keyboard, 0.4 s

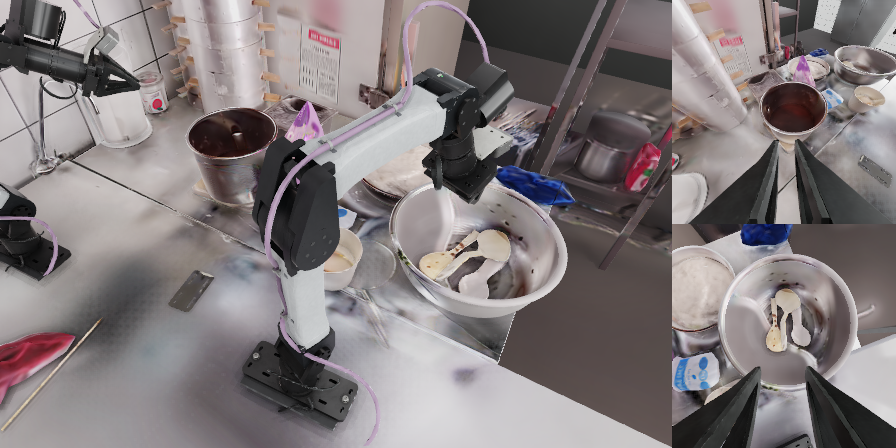R 230 516 596, 35 89 29, 63 0 -77, 44. L -412 472 869, 81 48 32, 38 -1 -93, 15. Camera 783, 1 71 70, 100 -2 0

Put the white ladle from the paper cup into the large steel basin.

esc
